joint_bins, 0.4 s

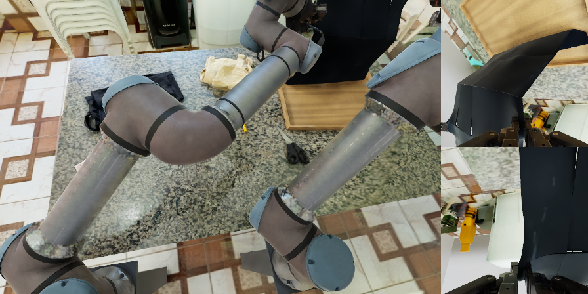R joints 36 -47 57 -150 -48 -27, 768 -827 375, 88 -9 -47, 11 99 2, 10. L joints 40 -29 29 -144 -103 -33, 721 -462 313, 34 -75 -57, 51 65 -56, 9. Camera 51 4 777, 44 -13 -89, -16 -98 7

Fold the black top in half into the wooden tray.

126 121 139 136 124 118 0 126 117 150 122 126 121 0
